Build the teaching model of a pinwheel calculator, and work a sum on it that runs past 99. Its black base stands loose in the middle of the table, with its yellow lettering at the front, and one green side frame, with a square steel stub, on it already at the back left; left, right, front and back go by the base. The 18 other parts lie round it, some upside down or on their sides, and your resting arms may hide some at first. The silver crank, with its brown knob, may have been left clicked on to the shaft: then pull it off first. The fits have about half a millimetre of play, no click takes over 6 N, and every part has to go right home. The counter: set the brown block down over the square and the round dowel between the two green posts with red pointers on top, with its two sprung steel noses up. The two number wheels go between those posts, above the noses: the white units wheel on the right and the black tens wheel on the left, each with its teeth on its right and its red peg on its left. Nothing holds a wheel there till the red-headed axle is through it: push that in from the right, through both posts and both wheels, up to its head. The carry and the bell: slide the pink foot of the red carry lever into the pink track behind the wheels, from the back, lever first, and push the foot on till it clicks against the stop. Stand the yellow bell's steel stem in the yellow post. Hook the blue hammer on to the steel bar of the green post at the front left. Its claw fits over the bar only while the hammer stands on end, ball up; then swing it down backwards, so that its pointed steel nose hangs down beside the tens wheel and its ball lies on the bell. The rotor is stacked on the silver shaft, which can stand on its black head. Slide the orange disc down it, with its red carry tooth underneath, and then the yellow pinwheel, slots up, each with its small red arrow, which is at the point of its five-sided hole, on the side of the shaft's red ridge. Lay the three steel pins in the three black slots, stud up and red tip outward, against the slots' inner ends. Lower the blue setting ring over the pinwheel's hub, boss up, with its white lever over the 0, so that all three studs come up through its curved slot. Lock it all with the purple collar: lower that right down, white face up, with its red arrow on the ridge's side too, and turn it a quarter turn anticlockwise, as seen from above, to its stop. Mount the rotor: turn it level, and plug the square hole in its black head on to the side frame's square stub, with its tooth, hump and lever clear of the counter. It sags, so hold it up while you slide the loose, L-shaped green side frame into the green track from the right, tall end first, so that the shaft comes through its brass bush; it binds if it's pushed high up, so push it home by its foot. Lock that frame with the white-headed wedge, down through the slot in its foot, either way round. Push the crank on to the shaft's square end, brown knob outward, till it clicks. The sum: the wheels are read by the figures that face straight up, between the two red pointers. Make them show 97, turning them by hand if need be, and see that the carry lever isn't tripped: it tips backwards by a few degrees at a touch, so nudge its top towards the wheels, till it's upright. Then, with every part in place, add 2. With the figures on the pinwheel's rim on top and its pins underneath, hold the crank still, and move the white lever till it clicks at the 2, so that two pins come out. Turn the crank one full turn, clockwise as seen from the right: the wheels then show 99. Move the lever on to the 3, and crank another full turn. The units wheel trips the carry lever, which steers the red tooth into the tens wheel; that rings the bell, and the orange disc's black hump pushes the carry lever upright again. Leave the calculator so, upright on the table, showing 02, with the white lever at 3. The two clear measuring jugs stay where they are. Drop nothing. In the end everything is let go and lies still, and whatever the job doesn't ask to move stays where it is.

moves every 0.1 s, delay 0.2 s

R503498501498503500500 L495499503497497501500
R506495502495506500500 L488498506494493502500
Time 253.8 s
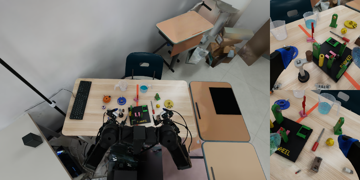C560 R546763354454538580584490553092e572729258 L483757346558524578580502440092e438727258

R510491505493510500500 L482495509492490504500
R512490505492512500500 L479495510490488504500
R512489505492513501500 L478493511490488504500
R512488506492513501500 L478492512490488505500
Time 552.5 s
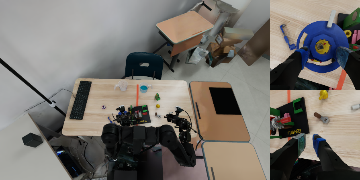C560 R566765347467575557590543496010e578727262 L483777352484583554597501526043e465747273

L500508499e511497492
L501509498
L501509498
L501506498
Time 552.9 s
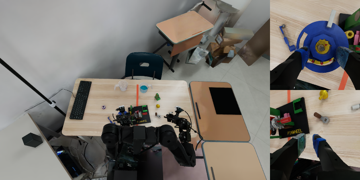C560 R566765347467575557590543496010e578727262 L482780352484582555596502526043e467747272

L500506499
L500507500
L500508499
L501508499
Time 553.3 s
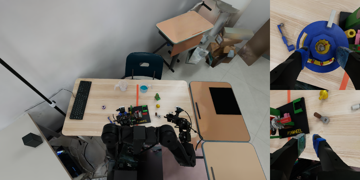C560 R566765347467575557590543496010e578727262 L482782352484582554597501526043e467747271

L501508499
L500509499
L500509499
L500508499
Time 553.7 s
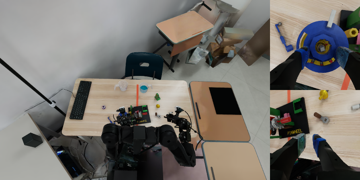C560 R566765347467575557590543496010e578727262 L483785352484582555597501526043e467747271

L500508499
L500508499
L500507499
L500504499
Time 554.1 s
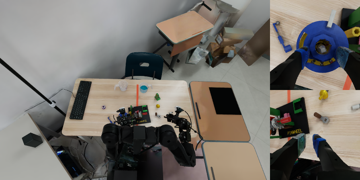C560 R566765347467575557590543496010e578727262 L483788352484582554597501526043e467746271

hold
hold
hold
hold
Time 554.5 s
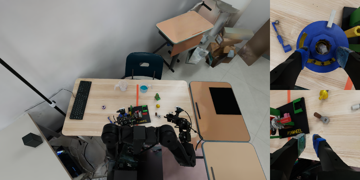C560 R566765347467575557590543496010e578727262 L483789352484583554597501526043e467746271

hold
L499500499
L498500499
hold
hold
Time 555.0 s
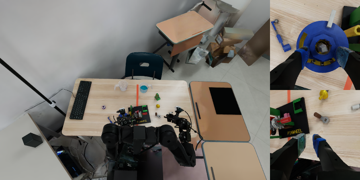C560 R566765347467575557590543496010e578727262 L483790352485583554597501526043e467746271

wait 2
L500501500
L500502500
L500503500
L500504500
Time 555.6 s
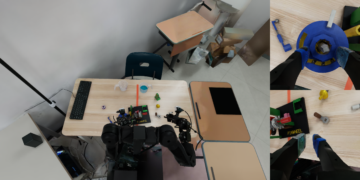C560 R566765347467575557590543496010e578727262 L482790352485583554596501526043e467746270

L500505500
L500505500
L500504500
L500504500
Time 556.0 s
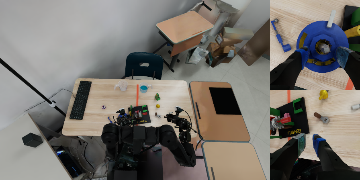C560 R566765347467575557590543496010e578727262 L482791352485583554596501526043e467746270

L500504500
L500504500
L500504500
L499504500
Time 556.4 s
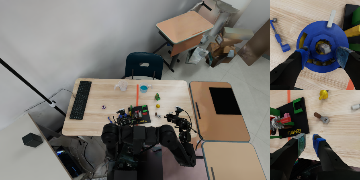C560 R566765347467575557590543496010e578727262 L482792352485583554596501526043e467746270

L499504500
L499505500
L499503500
hold
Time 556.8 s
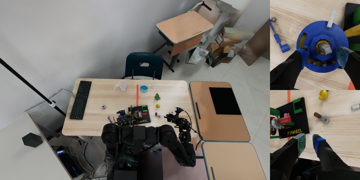C560 R566765347467575557590543496010e578727262 L482794351485583554597501526043e467746270

hold
hold
L500502500
L500502500
hold
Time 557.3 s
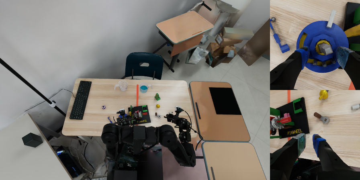C560 R566765347467575557590543496010e578727262 L482794351485583554597501526043e467746270

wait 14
L500500499500500500514
L500500499500500500506
hold
hold
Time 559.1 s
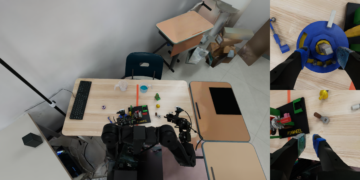C560 R566765347467575557590543496010e578727262 L482794352485582554597501526044e467746270

hold
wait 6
L502488493
L505476486
L505481491
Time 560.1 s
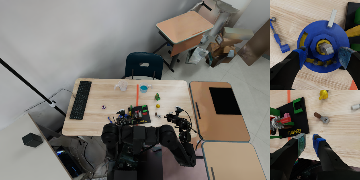C560 R566765347467575557590543496010e578727262 L482795351484582554597501526049e467746270

L503493498
hold
hold
hold
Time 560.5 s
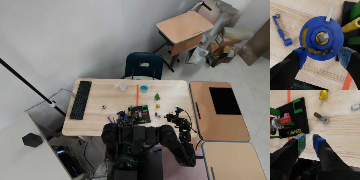C560 R566765347467575557590543496010e578727262 L483789348485583554596500527049e467745267

L502477494500500500504
L504454487
L492452501503498503500
L478463515502495506500
L471480525502493507500e512512525
L470491529504492506500e509511525
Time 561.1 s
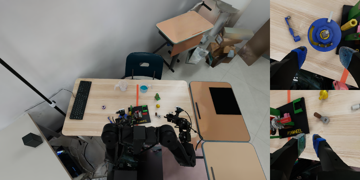C560 R566765347467575557590543496010e578727262 L481776345480583552596506528052e467744267

L469499525502491507500
L479500517501494505500
L479499517500494504500
L473499519499493504500
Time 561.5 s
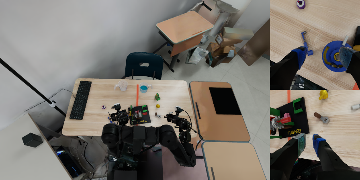C560 R566765347467575557590543496010e578727262 L469773355467579552592514538052e470748276

L467496523500491504500
L477497516500493503500
L477497516500493501500
L472497517499490499500
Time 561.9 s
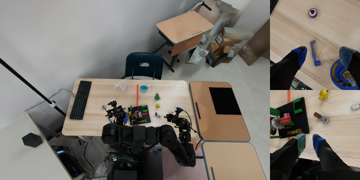C560 R566765347467575557590543496010e578727262 L460773361459578547587518546052e469750284

L465495521499488500500
L478496515500493499500
L478496515499491495500e502498527
L474498517498488492500e505495537
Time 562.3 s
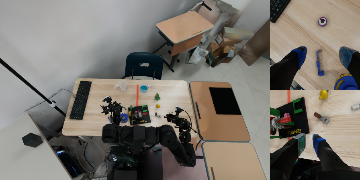C560 R566765347467575557590543496010e578727262 L448772369453578540580520557052e468751295

L477495517500489493500
L486497517499491489500
L490499519498491484500
L493512518500492486500
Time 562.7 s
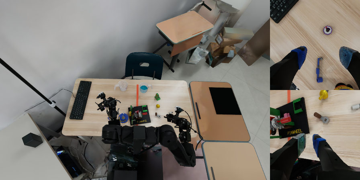C560 R566765347467575557590543496010e578727262 L438771375454583531573515567052e469749306

L497527515501495489500
L500532508499497491500e487500502
L497531504499498496500e485503496
L493533503
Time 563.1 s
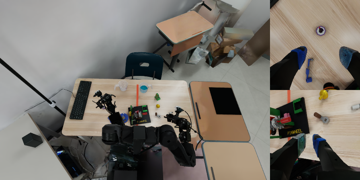C560 R566765347467575557590543496010e578727262 L436777382468591527569503573052e473745317

L499538499
L501528499
L500522499e491502497
L499520501e490501497
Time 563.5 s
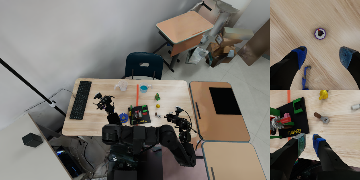C560 R566765347467575557590543496010e578727262 L434789383468591527568503573052e469746315

L496519499
L499516500
L500513500
L500510501
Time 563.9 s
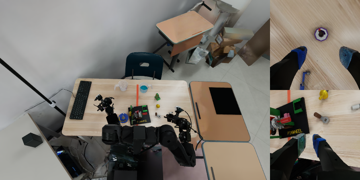C560 R566765347467575557590543496010e578727262 L434796383468591526568503573052e467746315

L499508501
L499506502
L499506502e493500500
L499506503e493500500
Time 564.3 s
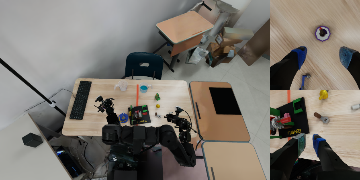C560 R566765347467575557590543496010e578727262 L434801383468591525568504573052e467746315

L498504502
L501502501
hold
L500499502
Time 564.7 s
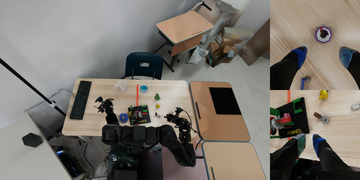C560 R566765347467575557590543496010e578727262 L434804383468592525568503573052e465746315

L500499502
L500499502
L500499502
hold
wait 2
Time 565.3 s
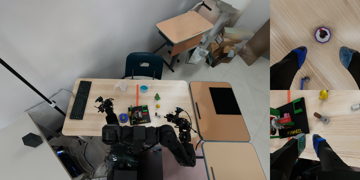C560 R566765347467575557590543496010e578727262 L434803383469591526568503573052e465746315

hold
L499503501
L499505502
L498507501500500499500
L498507502
L497507501
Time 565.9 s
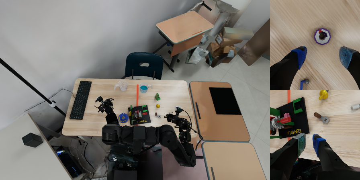C560 R566765347467575557590543496010e578727262 L434805384468591526568503573052e464746316

L499507501
L499507501
L498507502
L497507502500500499500
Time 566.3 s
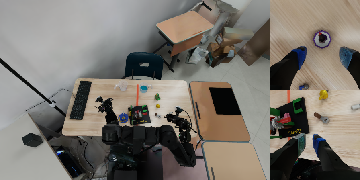C560 R566765347467575557590543496010e578727262 L433807385469591526568502573052e463745318

L498507501
L498507501
L499506501
L498506501
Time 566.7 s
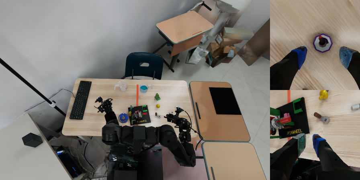C560 R566765347467575557590543496010e578727262 L432810386469591526568502573052e462743320

L498507502
L499507502
L499506501
L500504500
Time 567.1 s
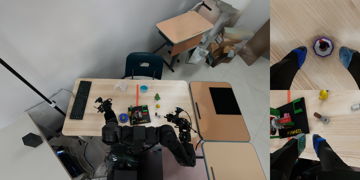C560 R566765347467575557590543496010e578727262 L431813386469591526568502573052e461742322

hold
hold
hold
hold
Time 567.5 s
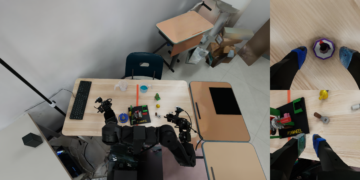C560 R566765347467575557590543496010e578727262 L431814386469592526568502573052e460741323

L500500500501500499460
L500500501500500499460
L500500500500500500463
L500500499500500500467
L500500499500500500467
